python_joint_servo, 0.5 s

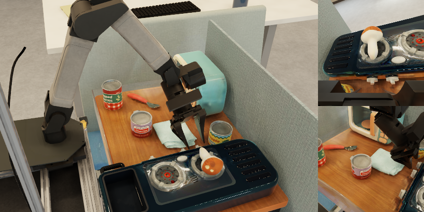R joints -2 114 61 -21 51 88, 379 -116 31, 16 -78 -60, -96 1 -26, 45. Camera 52 -715 692, 26 74 -62, 95 -33 1
arm.servo_j([-0.031, 1.986, 1.064, -0.359, 0.891, 1.538])
arm.gripper.move(0.045)

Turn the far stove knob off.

arm.servo_j([-0.081, 1.979, 1.045, -0.281, 0.878, 1.458])
